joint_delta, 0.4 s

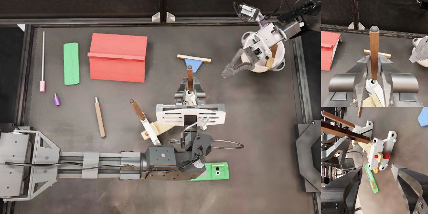R joints -65 11 32 66 72 -55, 216 -164 127, -42 77 -47, 42 -30 -86, 46. L joints -3 43 -23 66 80 66, 183 -69 147, 88 -7 -46, -1 -99 13, 11. Camera 4 -1 705, 20 1 -98, -1 -100 -1

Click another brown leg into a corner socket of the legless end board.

R500500500500500500499 L506500495483497529489
